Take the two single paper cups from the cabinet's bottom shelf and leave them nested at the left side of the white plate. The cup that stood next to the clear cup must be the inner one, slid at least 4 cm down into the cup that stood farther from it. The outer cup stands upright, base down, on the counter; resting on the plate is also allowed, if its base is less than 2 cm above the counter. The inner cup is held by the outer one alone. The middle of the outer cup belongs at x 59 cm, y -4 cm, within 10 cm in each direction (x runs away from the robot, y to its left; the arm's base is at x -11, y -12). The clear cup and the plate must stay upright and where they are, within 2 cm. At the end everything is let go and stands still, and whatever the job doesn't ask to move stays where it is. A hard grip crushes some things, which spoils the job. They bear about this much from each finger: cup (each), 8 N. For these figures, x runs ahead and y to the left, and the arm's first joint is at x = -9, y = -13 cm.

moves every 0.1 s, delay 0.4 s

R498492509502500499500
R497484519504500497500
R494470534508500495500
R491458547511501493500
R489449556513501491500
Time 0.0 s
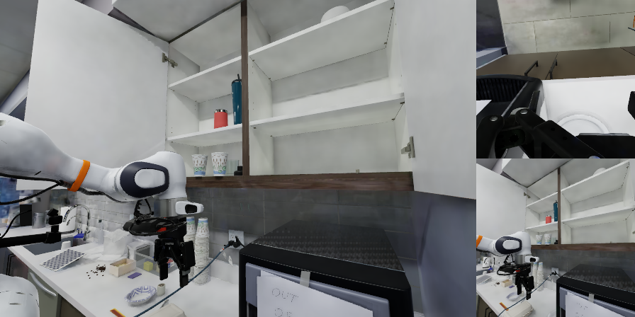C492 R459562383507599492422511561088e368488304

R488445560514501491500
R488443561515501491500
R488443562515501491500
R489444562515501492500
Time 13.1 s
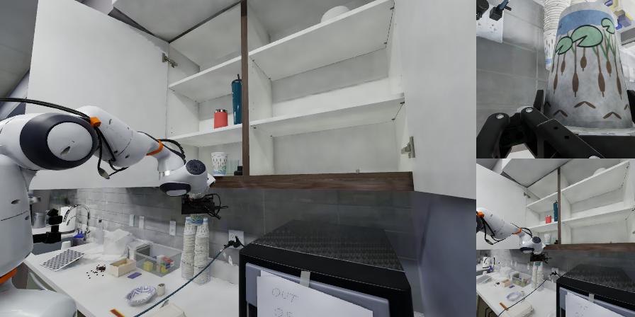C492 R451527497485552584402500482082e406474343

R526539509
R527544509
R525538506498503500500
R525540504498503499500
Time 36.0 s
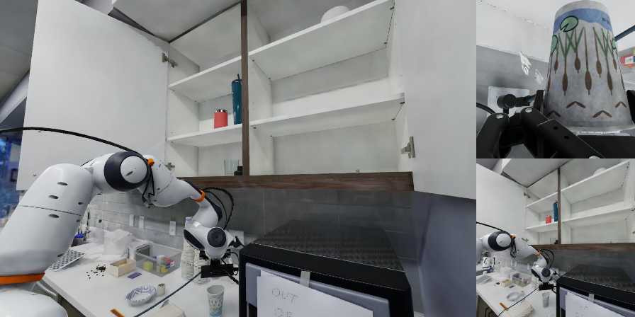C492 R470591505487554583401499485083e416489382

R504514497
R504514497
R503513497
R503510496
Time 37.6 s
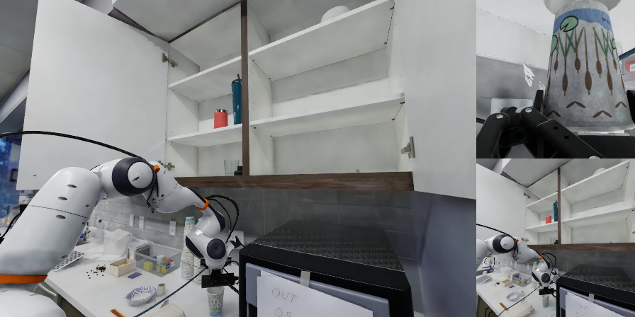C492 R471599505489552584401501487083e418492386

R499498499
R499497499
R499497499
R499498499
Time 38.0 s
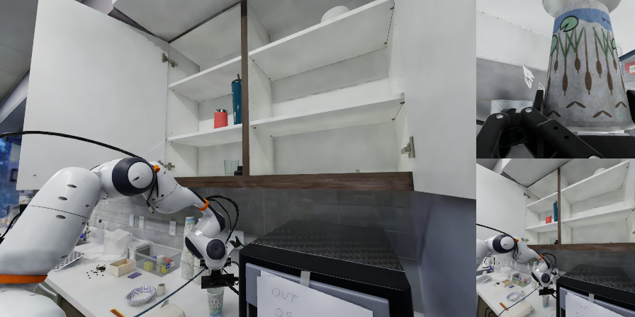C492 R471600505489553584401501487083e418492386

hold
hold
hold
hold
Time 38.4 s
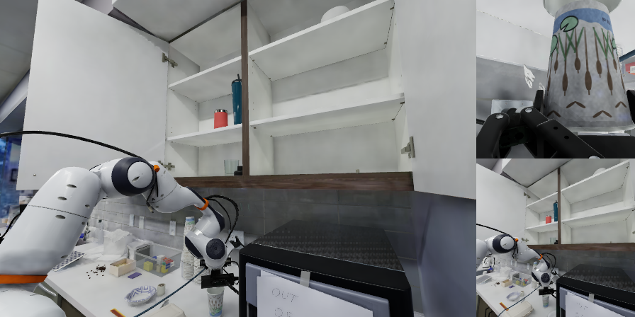C492 R471599505490553584401501487083e418492386

hold
R500508501
R500516502
R500525503
R501533504
R502538504
R503538505
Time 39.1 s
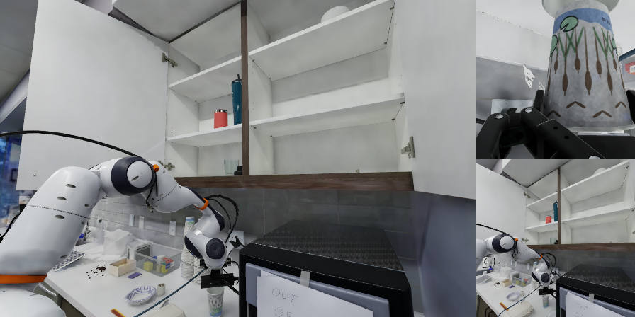C492 R471599504490553584401501487083e418492386

R504528507
R505523509
R506520511503499500500
R506518511503499500500
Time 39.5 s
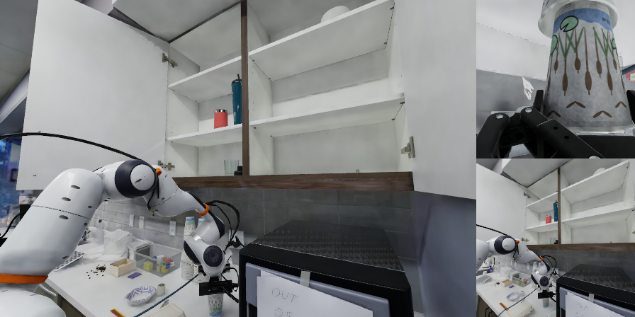C492 R470607503491554583401501488083e419494388

R506517510503499500500
R506515510503498501500
R507514510503498501500
R507513510503499501500
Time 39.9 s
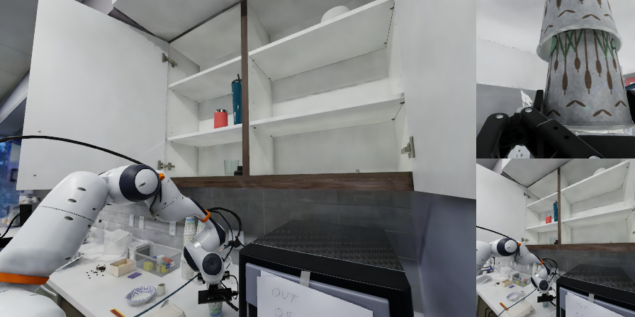C492 R470614503491555583401501488083e420496391

R507513510
R505513510
R505511510503499500500
R505509510503498500500
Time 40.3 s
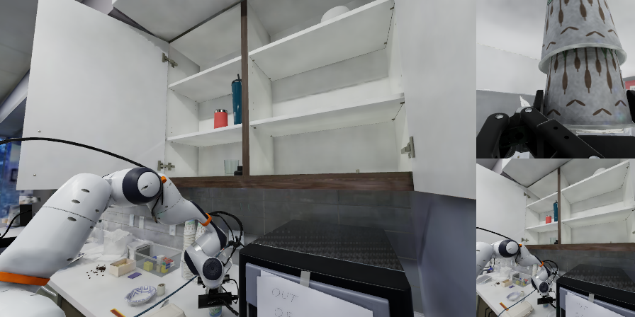C492 R470618503490555583401501488083e420498393

R506506509503498500500
R506504509503499501500
R506504509
R506503509
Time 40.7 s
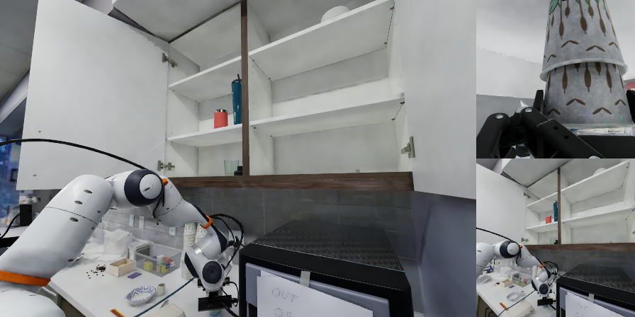C492 R470620503491555583401501488083e421500394

R505504508
R504504505
R501503503
hold
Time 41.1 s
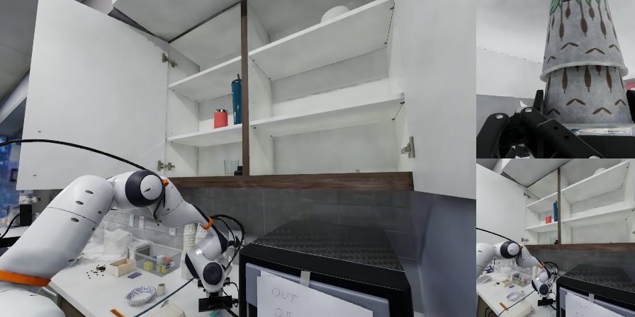C492 R470621503490554584401501488083e421501395

hold
R499498499
R500498499
R500498499
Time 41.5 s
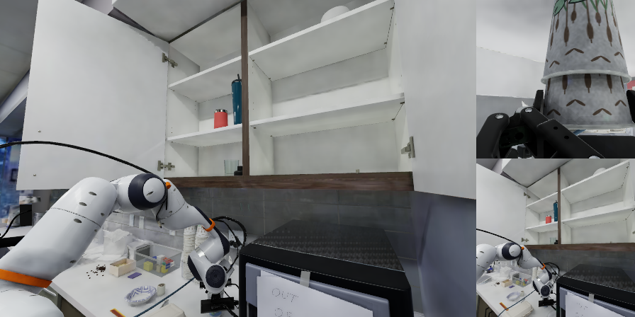C492 R471622505489553584401500487083e423503396

R500498499
R500498499
R500498499
R500498499
R500499499
R500499499499500500506
R500499499499500500506
R500499498499500500505
hold
R499501498
R499501498
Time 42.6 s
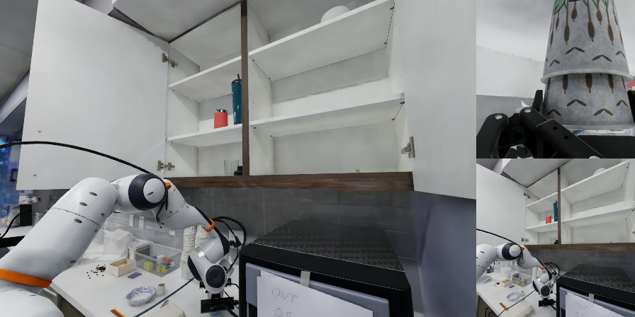C492 R471622506489552585401500487086e423503396

R499501498
R499501498
R499501498
R498501498
R499500492
R499499485
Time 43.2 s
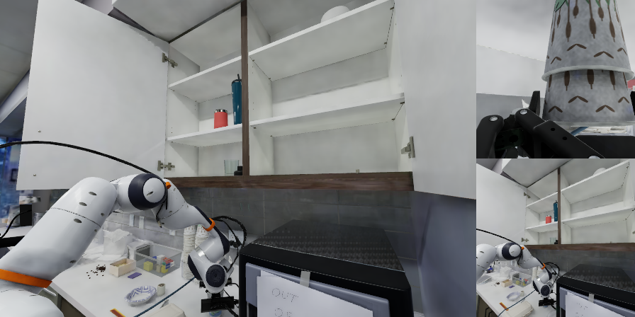C492 R472621506490552585401501487089e423503396

R501496477
R503492471
R503484467
R502477466
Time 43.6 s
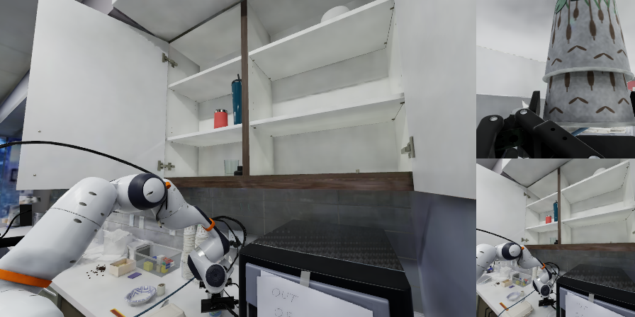C492 R472622505490553584401501487089e423502396

R501473469503498500500
R499471473503498500500
R497478482503498501500
R495485490503498501500
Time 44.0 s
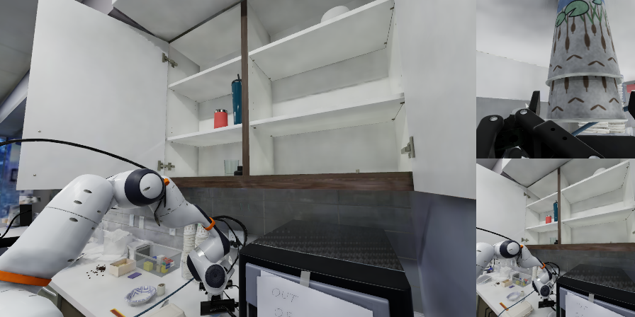C492 R473621498491555583401501488089e422499392

R495492495503498501500
R496497498503498501500
R497499499503498501500
R498498500503498501500
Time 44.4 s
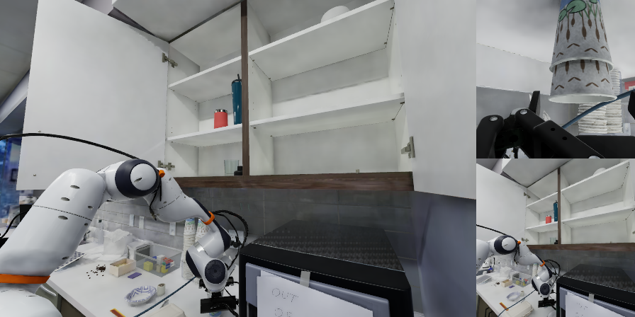C492 R474614491491555583401502489089e421493386

hold
hold
hold
hold
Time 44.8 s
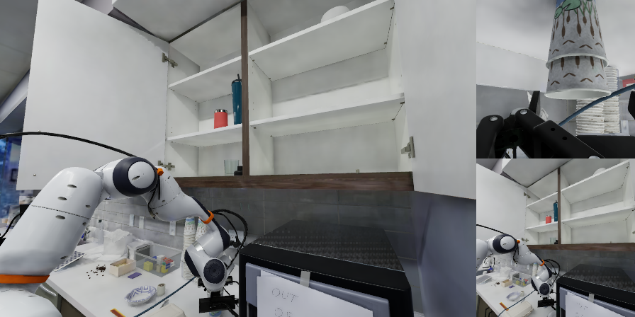C492 R473613490490554583401501488089e421492385

hold
hold
hold
hold
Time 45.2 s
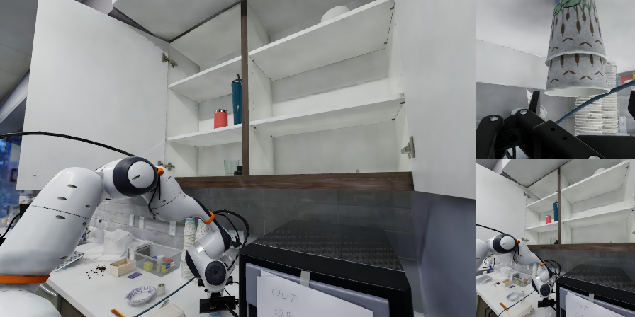C492 R473613490489553584401501487089e421492385

hold
hold
hold
hold
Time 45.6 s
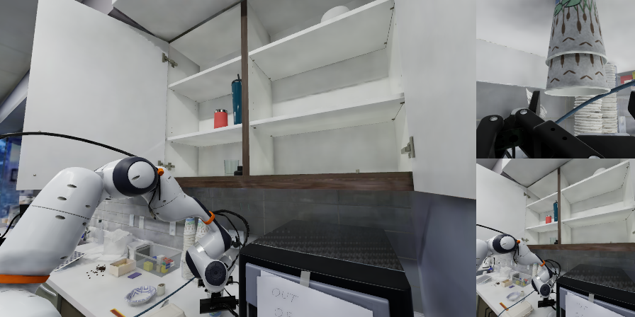C492 R473613490489553584401501487089e422492385

hold
hold
hold
hold
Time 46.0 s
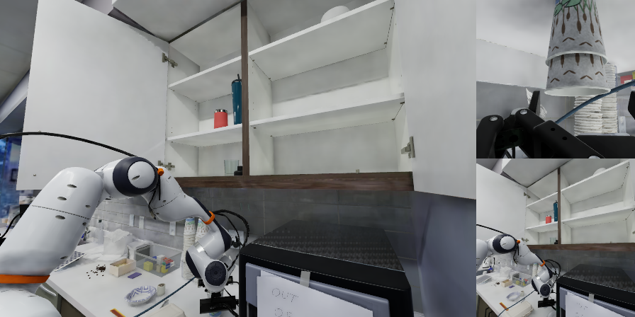C492 R473613490489553584401501487089e422492385

hold
hold
hold
hold
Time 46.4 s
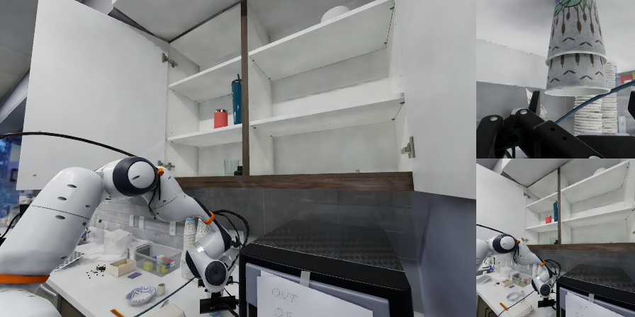C492 R473613490489553584401501487089e422492385

done
